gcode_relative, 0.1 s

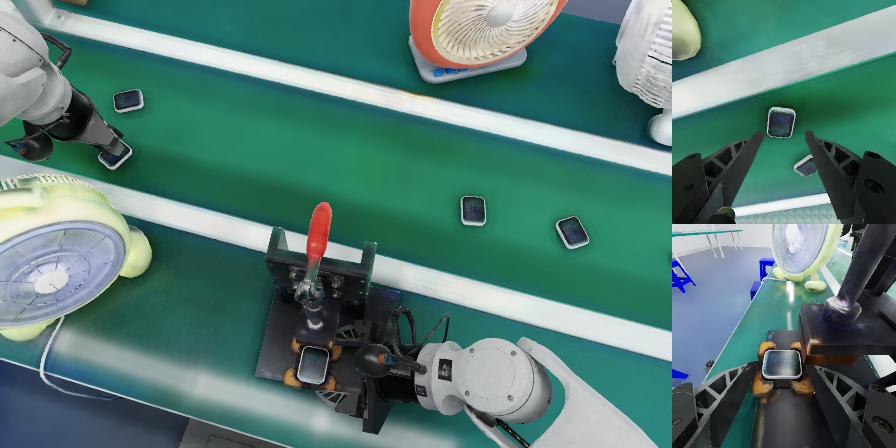R 223 61 43, -6 82 -58, 100 8 0, 60. L 463 482 40, 19 -6 -98, 27 96 0, 57. Camera 113 7 823, 37 10 -92, 27 -96 0

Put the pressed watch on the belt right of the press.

T1 G91 G1 X0.6 Y0.2 Z-2.9 A0.0 B0.0 C0.0 S57.7
T2 G91 G1 X0.0 Y0.0 Z0.0 A0.0 B0.0 C0.0 S58.2
